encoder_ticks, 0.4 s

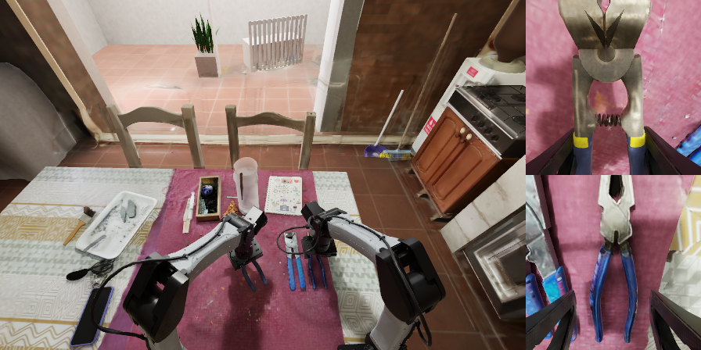R joints 21 103 68 -54 0 20, 298 -167 47, 2 1 -100, 3 -100 -1, 63. L joints -36 104 77 -60 0 -63, 276 82 76, 4 -3 -100, 45 -89 5, 54. Camera -47 29 855, 68 -2 -73, -4 -100 -1
2292,3218,2826,1429,2048,2273,63,1636,3231,2920,1370,2050,1333,54

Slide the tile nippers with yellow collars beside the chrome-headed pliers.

2231,3097,2785,1400,2055,2211,98,1586,3331,3060,1325,2054,1425,13
